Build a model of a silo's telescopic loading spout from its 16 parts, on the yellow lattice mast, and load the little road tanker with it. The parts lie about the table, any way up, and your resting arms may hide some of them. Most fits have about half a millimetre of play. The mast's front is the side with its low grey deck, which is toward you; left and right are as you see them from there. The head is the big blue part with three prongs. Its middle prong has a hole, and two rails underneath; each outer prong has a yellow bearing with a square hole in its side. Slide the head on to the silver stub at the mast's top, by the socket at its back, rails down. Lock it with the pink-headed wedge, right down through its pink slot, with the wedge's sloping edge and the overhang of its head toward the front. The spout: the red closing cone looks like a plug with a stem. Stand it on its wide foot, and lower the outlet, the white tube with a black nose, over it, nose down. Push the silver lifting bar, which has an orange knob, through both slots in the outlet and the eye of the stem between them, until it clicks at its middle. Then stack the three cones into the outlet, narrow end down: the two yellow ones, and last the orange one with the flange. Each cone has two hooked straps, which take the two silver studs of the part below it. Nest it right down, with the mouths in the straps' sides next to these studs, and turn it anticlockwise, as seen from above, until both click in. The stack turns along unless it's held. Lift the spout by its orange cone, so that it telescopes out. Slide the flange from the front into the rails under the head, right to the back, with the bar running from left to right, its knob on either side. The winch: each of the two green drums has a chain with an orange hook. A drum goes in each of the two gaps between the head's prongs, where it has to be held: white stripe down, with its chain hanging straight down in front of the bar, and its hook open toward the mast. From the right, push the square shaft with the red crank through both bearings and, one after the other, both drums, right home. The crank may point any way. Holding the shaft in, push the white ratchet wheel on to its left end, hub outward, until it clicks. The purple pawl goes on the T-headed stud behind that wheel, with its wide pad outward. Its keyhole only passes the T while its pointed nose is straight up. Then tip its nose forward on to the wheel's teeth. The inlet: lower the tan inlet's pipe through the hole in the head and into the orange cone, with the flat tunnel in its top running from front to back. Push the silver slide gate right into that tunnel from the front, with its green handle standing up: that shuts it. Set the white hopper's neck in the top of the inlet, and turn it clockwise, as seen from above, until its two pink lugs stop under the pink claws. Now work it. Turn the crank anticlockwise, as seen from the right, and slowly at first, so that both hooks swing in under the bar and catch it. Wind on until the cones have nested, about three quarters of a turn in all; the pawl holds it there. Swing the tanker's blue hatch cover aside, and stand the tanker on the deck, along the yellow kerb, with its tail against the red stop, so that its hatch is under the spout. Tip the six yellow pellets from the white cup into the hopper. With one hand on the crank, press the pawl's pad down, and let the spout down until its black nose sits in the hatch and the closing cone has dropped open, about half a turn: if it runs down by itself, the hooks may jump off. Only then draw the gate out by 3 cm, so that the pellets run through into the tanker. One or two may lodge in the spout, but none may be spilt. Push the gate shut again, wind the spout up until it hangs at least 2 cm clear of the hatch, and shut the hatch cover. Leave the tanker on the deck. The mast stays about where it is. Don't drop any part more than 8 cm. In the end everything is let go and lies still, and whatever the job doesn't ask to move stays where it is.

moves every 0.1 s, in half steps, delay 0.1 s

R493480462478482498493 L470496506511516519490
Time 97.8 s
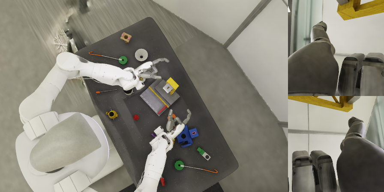C582 R546784270496492600410457493095e494752153 L525764322589475463544530585099e398749326

R487462427456466495493 L440490511523532539490
R496450407451464492490 L425484528528532545490
R489452410451462495494 L425486523527534543495
R492452409451462495491 L426486521527534543492
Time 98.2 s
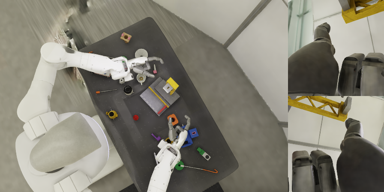C582 R543776256472522594411457484083e495737140 L514763323581506442554531578085e385736333

R491450411451460492494 L428484520527534543495
R490450412451460492494 L428484520527534543492
R490450412449462493500 L429486518527536543494
R487452413451462495500 L429486518527536543500
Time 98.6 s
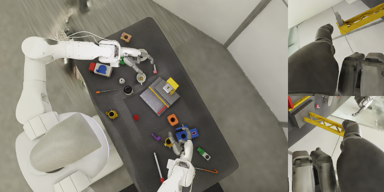C582 R540767237449555567416453474073e491725131 L498761326555542428563536569073e373724335

R488452416451460495500 L430486516527536543500
R494472453472478496500 L430486516528536542500
R499490490494494498500 L431486515528536542500
L461490508515520524500
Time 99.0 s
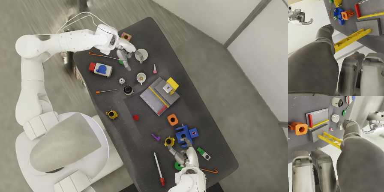C582 R538759224440570538420448470072e491720131 L483758330516569429567545559071e372718334

L493496503504504505500
L500500500
hold
R504510498500500496500
R510522495502502494500
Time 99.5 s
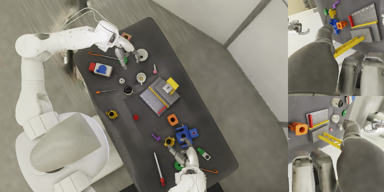C582 R538759224440571538420449470072e491720131 L480757330507573432568547557071e373717334

R513526494502502494500
R513524492502500494500
R513524492502500494500
R513526494500502493500
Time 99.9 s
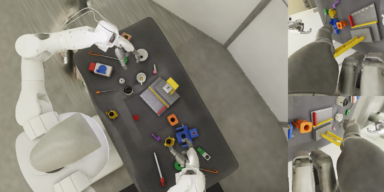C582 R541764223444573539417453469072e491721131 L480757330508573432567547557071e373717334

R513524494500502493500
R512524493502500494507
R513524492502500494507
R514524493502502494500
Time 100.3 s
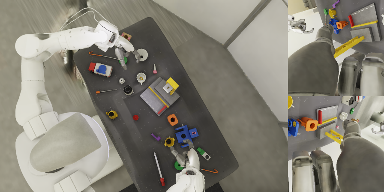C582 R543770222448576540415457469074e491723130 L480757330508573432567547557071e373717334

R513524494503502492500
R513524494501500491500
R512524493500500493500
R512524493502500494500
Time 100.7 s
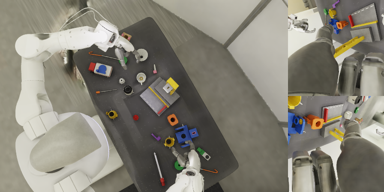C582 R546775220452578540412463470075e490724130 L480757330508573432567547557071e373717334

R514526493502500494505
R514526493502502494505
R512524493502502494500
R512524493502500494500
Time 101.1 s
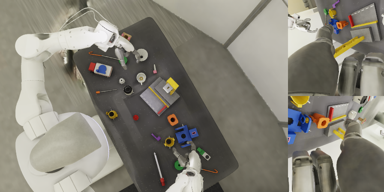C582 R549780219456580542411467469079e491725130 L480757330508573432567547557071e373717334

R513524494500500493500
R513524494500500493500
R513524494503500492500
R512524493503502492505
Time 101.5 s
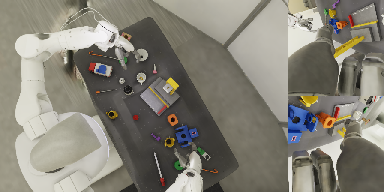C582 R552785217461582542409472469079e491726130 L480757330508573432567547557071e373717334

R512524493502502494505
R512524493502500494500
R513526494500500493500
R513526494500500493500
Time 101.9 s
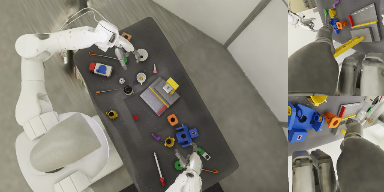C582 R554790216465583543408477470083e491728130 L480757330508573432567547557071e373717334

R513524494502500494500
R512524493502500494500
R512524493502500494500
R512524493502500494500
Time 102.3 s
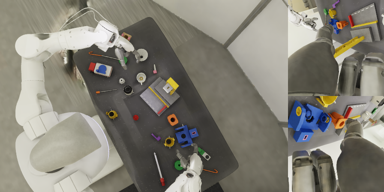C582 R557795215469584544407482469083e491729131 L480757330508573432567547557071e373717334

R513526494501502491500
R513526494501502491500
R512524493502500494500
R510522495502500494500
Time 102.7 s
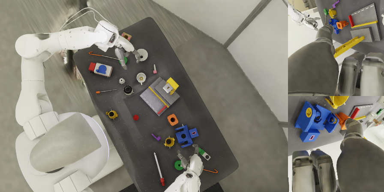C582 R560801213474586545405487470083e492731132 L480757330508573432567547557071e373717334

R510522495
R508516495500500496500
R507514497
R507514497500500496500
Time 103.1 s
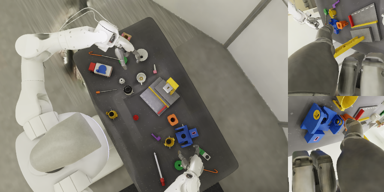C582 R562805212477586545405491470083e492733134 L480757330508573432567547557071e373717334

R507514497
R508514495500500496500
R507512497
R506512499500500496500
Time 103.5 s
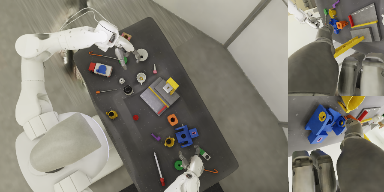C582 R563807211480587546405494470083e493734135 L480757330508573432567547557071e373717334

R506510499
R504508498
R504508498501500498500
R504508498
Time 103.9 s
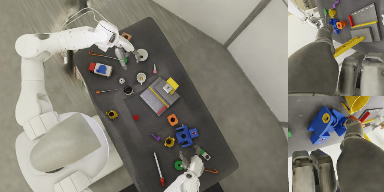C582 R564809211481587546405495470083e493735136 L480757330508573432567547557071e373717334

R504508498499500497500
R504506498500500496500
R504506498
R504506498
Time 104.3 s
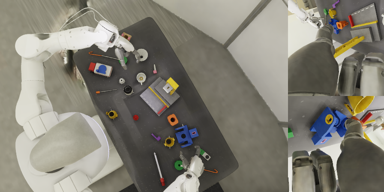C582 R565811210483587546405498470083e493735136 L480757330508573432567547557071e373717334

R503506499501502498500
R503508499
R504508498
R506506499501500498500
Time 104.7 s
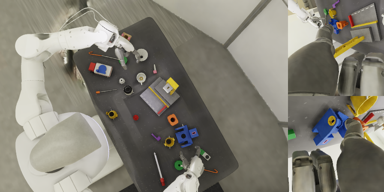C582 R566812210484587546405498470083e493736137 L480757330508573432567547557071e373717334

R506506499
hold
hold
hold
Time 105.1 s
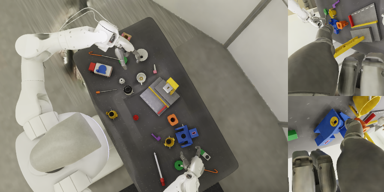C582 R566813210485587547405499470083e494737137 L480757330508573432567547557071e373717334

hold
R497510505
R495518511499500497500
R495520511
R496518509
R497516508
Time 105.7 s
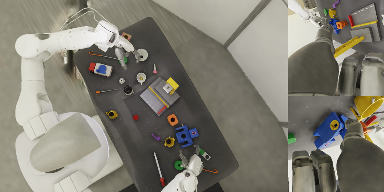C582 R565817212486587547405500470083e494738139 L480757330508573432567547557071e373717334

R500512504
R500510504
R498512506
R497512508
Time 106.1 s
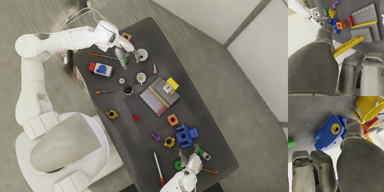C582 R565819213486587547405500470083e494740140 L480757330508573432567547557071e373717334

R498510506
R500508504
R500508504
R498508503
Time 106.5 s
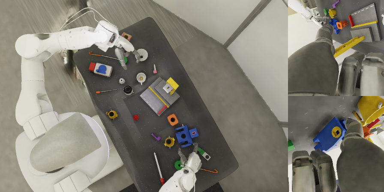C582 R565821214486587547405500470083e495741142 L480757330508573432567547557071e373717334

R498508503
R500508504
R500506504
R499504502
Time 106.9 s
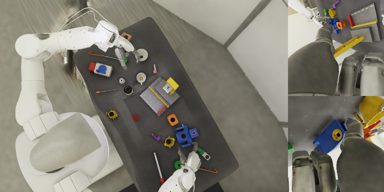C582 R564823215486587547405500470083e495742143 L480757330508573432567547557071e373717334

R499506502
R500506504
R500506504
R498506503
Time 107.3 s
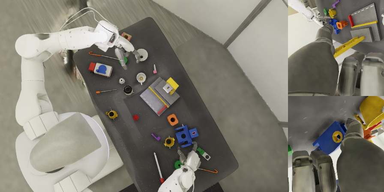C582 R564824216486587547405500470083e495742143 L480757330508573432567547557071e373717334

R498508503503500499500
R500508504
R499504502
R500500500500500500460
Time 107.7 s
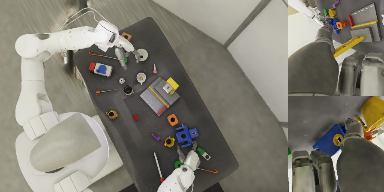C582 R564826216486587547405501470083e495743144 L480757330508573432567547557071e373717334

R500500500500500500460
R500500500500500500460
R500500500500500500460
R500500500500500500460
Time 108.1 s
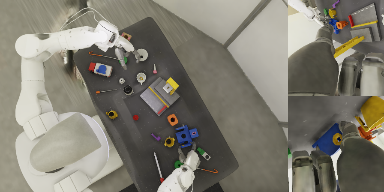C582 R564825217486587548405501470060e495743144 L480757330508573432567547557071e373717334

R500500500500500500460
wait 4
R500472500
R497444501499498502490
R485420509496492509490
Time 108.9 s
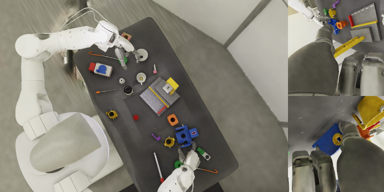C582 R563822217485587547405500470060e495741142 L480757330508573432567547557071e373717334

R466410519495484516490
R454412530494482513490
R447420537495484508490
R440430545494484506490
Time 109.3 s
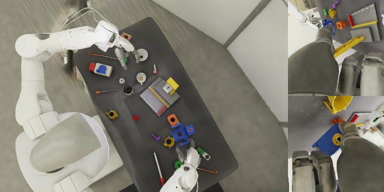C582 R555804222472587541409490459060e494733137 L480757330508573432567547557071e373717334

R435438549495484504490
R454460537497490501490
R477478521
R483486515500498500490
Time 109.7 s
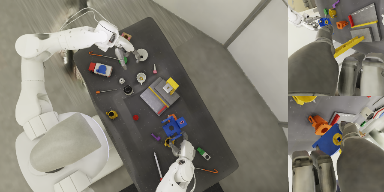C582 R544794230467587536414487452060e494728136 L480757330508573432567547557071e373717334

R483486515500496500490
R480486516
R482486517498496499490
R483486515
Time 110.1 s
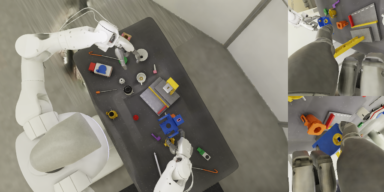C582 R540791234466587535415487450060e494728135 L480757330508573432567547557071e373717334

R487488513
R487488513500498500490
R483488515
R481488519500496500490
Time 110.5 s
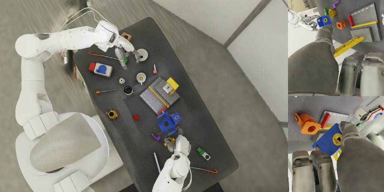C582 R536789237465587534416487448060e494727136 L480757330508573432567547557071e373717334

R482488517
R482486517499496497490
R484486518
R483486520500496500490
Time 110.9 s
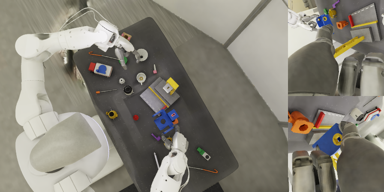C582 R532786240465588533417487446060e494726136 L480757330508573432567547557071e373717334

R486490515
R486490515501498498490
R485488516
R485486519499498497490
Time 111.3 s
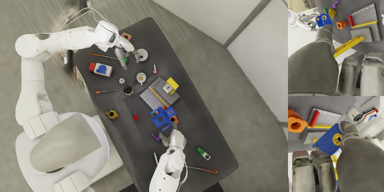C582 R529784244465588532418488444060e495726137 L480757330508573432567547557071e373717334

R484486521499496497490
R483486520
R484486518501496498490
R484486518
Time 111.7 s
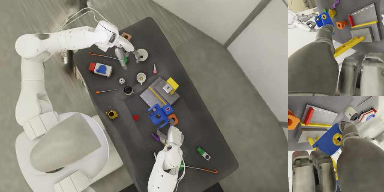C582 R525782248465588531419489442060e496725139 L480757330508573432567547557071e373717334

R487490516
R475470539505492496490
R459448564507488493490
R472428570514486493490
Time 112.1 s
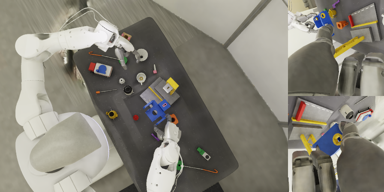C582 R520777254466588532422492438060e497724142 L480757330508573432567547557071e373717334

R492418564519484493490
R499450535510492495490
R499486509
hold
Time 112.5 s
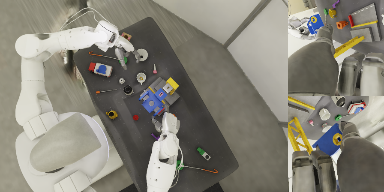C582 R518765264467587537427501432060e499722147 L480757330508573432567547557071e373717334

hold
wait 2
R503500502
R505500503498498499490
R504500505498498496490
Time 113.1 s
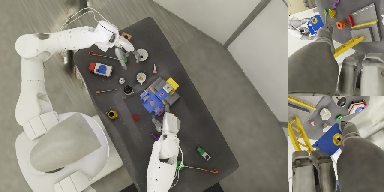C582 R519765264467587536426500432060e499722148 L480757330508573432567547557071e373717334

R506498506
R506500506499500497490
R504500505
R504500505
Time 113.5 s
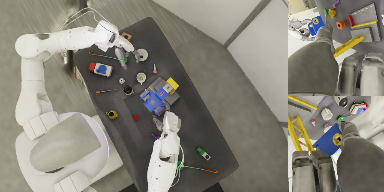C582 R520765266469588535427501432060e500722149 L480757330508573432567547557071e373717334

R506500506
R506500506
R504500505
R504500505
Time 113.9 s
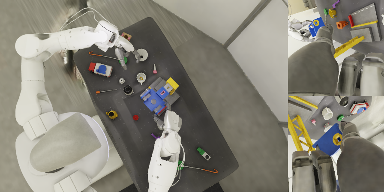C582 R521765267468588535427501432060e500722150 L480757330508573432567547557071e373717334

R507500504
R507500504
R506500506
R506500506
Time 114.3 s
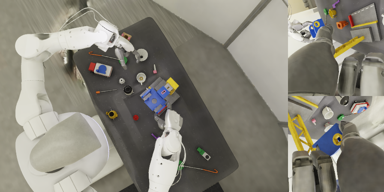C582 R522765268468588535427501432060e500722152 L480757330508573432567547557071e373717334

R507500504
R507500504
R507500504
R506500506
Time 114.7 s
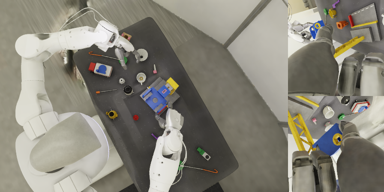C582 R523764269468588535427501432060e501722153 L480757330508573432567547557071e373717334

R506500506
R507500504
R507502504
R507502504
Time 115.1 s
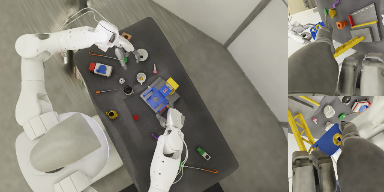C582 R524765270468588535427501432060e501722154 L480757330508573432567547557071e373717334

R507500504
R506500506
R506500506
R507500504
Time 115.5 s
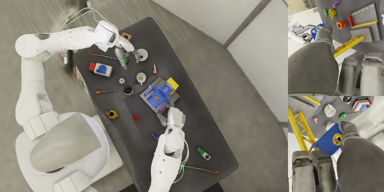C582 R525765271468588535427501432060e501722156 L480757330508573432567547557071e373717334

R507500504
R507500504
R507500504
R506502506
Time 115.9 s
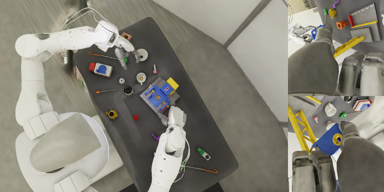C582 R526764272468588535427501432060e502722157 L480757330508573432567547557071e373717334

R506502506
R508500505
R508500505
R507500504
